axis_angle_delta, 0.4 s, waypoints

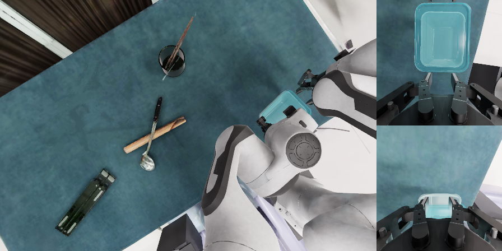R 290 -430 101, -5 17 -98, -98 -19 1, 40. L 254 -263 105, 4 -17 -98, -98 -19 0, 40. Camera 384 -35 900, 4 -2 -100, -54 -84 0

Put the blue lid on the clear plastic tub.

right position: -0.7 0.1 -0.7; rotation: 0.74 -0.59 0.32 0.5; gripper: 4.0
left position: 0.1 -1.7 -1.3; rotation: -0.36 0.23 -0.90 1.0; gripper: 4.0
